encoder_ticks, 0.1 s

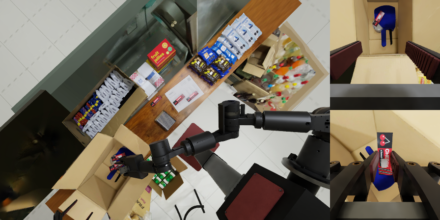R joints -16 107 74 -46 25 62 -3, 531 304 201, 39 59 -70, 84 -54 1, 23. L joints 19 40 -84 -60 -76 124 60, 529 508 291, 1 -35 -94, -100 -4 0, 83. Camera 502 -50 980, 3 -4 -100, -77 -63 0
1865,3270,2895,1523,2328,2748,2015,23,2266,2503,1095,1366,1186,3457,2733,83

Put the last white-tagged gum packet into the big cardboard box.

1886,3274,2851,1583,2358,2692,2031,14,2266,2503,1095,1366,1186,3457,2733,86
